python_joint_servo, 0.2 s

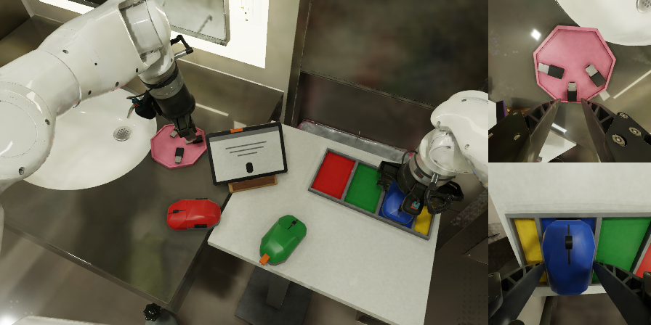R joints 34 -45 -59 -85 -13 -36 42, 508 -339 26, 20 -6 -98, 32 95 0, 62. L joints -16 -78 53 -39 108 -31 65, 603 142 46, 9 -19 -98, 91 42 0, 37. Camera 85 -56 705, 56 8 -83, 15 -99 0
right.servo_j([0.589, -0.779, -1.026, -1.477, -0.226, -0.630, 0.727])
right.gripper.move(0.062)
left.servo_j([-0.277, -1.354, 0.932, -0.676, 1.877, -0.540, 1.136])
left.gripper.move(0.037)

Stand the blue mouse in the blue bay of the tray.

right.servo_j([0.587, -0.778, -1.027, -1.477, -0.236, -0.633, 0.719])
right.gripper.move(0.074)
left.gripper.move(0.036)
